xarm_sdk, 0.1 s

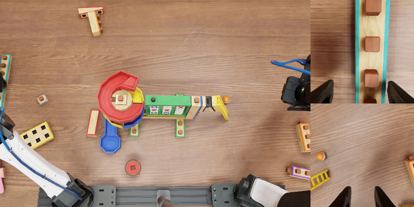R 271 -355 220, 28 -9 -96, -32 -95 -1, 25. L 387 594 29, 28 1 -96, 1 -100 -1, 56. Camera 26 42 910, 31 -2 -95, -1 -100 2
right.set_servo_cartesian([270.9, -354.6, 220.1, -179.5, -17.1, -18.7])
right.set_gripper_position(227)
left.set_servo_cartesian([386.8, 593.7, 28.5, -179.3, -16.5, 0.5])
left.set_gripper_position(507)

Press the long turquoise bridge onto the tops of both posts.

right.set_servo_cartesian([270.7, -354.4, 220.1, -179.5, -17.2, -18.7])
right.set_gripper_position(231)
left.set_servo_cartesian([384.0, 584.9, 13.4, -180.8, -15.1, 1.3])
left.set_gripper_position(501)
